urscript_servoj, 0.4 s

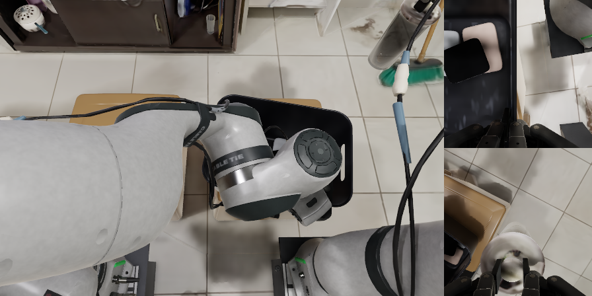R joints 4 -2 -21 -100 -1 98 -46, 524 -473 431, 0 0 -100, 47 -88 0, 29. L joints -25 -4 -47 -141 2 140 27, 164 -146 173, 8 -1 -100, -98 18 -8, 5. Camera -1 -4 862, 39 -3 -92, -2 -100 3
servoj([0.0628, -0.0383, -0.3615, -1.7409, -0.0143, 1.7022, -0.7972]) # right
rq_move(171) # right
servoj([-0.4333, -0.0726, -0.8183, -2.4670, 0.0388, 2.4497, 0.4643]) # left
rq_move(241) # left

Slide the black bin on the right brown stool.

rq_move(255) # right
servoj([-0.4192, -0.0686, -0.8113, -2.5042, 0.0823, 2.5057, 0.4402]) # left
rq_move(255) # left
